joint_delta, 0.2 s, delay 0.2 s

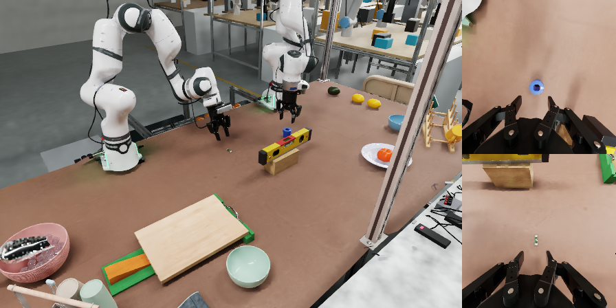R joints 116 16 -39 -142 -32 159 104, 161 -55 69, 38 3 -93, 8 -100 0, 56. L joints -32 -8 -10 -160 -4 152 -142, 288 278 109, -1 0 -100, 97 23 -1, 65. Camera 1270 -850 857, -67 51 -55, 61 79 -1

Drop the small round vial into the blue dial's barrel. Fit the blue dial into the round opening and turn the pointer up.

R482515511505510513482472 L503509501495502515505501
